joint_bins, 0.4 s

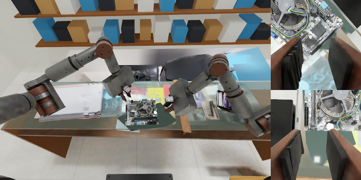R joints -61 70 72 -113 57 109 -35, 483 -145 126, -1 46 -89, 100 3 1, 25. L joints -142 -89 145 -81 -62 98 58, 548 59 135, -23 -25 -94, -72 69 0, 25. Torso joints 534. Base. Head 0 51. Camera 155 -1 683, 62 2 -78, -1 -100 -3

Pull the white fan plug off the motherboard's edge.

128 128 128 128 128 128 128 87 128 128 128 128 128 128 128 89 128 143 129 128 128 128
